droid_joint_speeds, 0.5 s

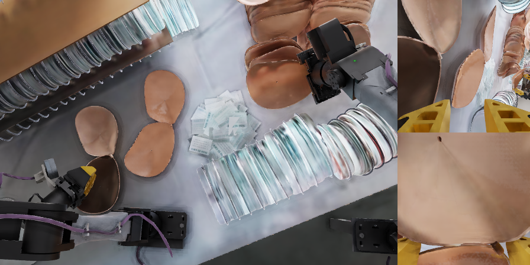R joints 28 106 82 -44 -1 94, 378 -104 112, 32 19 -93, -85 -38 -38, 71. L joints 89 101 52 -84 47 58, 124 457 102, 72 -48 -50, 35 -37 86, 25. Camera 54 20 932, 21 18 -96, 4 -98 -17

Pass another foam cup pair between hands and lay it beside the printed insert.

[0.17, 0.12, 0.28, -0.19, -0.02, -0.19, 0.38, -0.56, -0.25, -0.13, 0.24, 0.20, -0.45, 0.73]
